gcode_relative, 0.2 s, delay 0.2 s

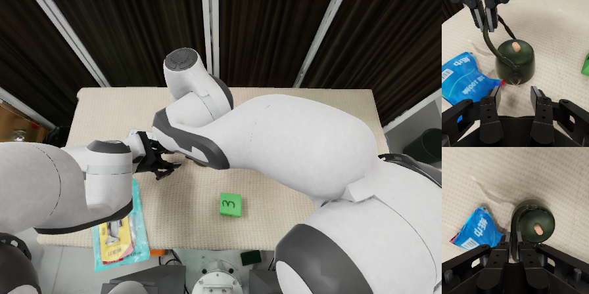R 530 75 136, 0 0 -100, -89 -46 0, 6. L 443 148 93, 32 -63 -71, -89 -46 1, 42. Camera 180 -25 873, 37 2 -93, 5 -100 -1

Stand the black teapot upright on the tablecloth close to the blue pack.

T1 G91 G1 X0.3 Y0.1 Z1.0 A0.0 B0.0 C0.0 S0.0
